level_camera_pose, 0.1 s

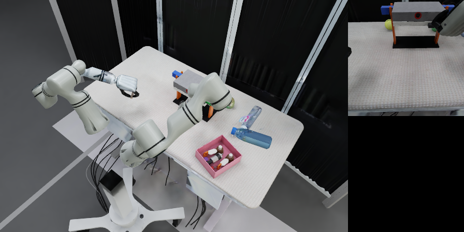R 111 955 894, 59 21 78, -28 96 -4, 63, tips -20 86 122, -33 139 137, -29 87 77, -41 86 60, -60 81 54. L -228 1034 990, 5 97 -22, 98 -8 -16, 11, tips 14 97 106, 40 108 134, 36 84 80, 49 85 63, 64 81 53. Camera 1150, 0 77 64, 100 0 0
R528739473559521578472596496063t500500500i500500500m500500500r500500500l500500500 L443758498505597478598492484011t500500500i500500500m500500500r500500500l500500500

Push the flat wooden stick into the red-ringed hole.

R533738470559525577466594496070 L451756494505597478596489476000
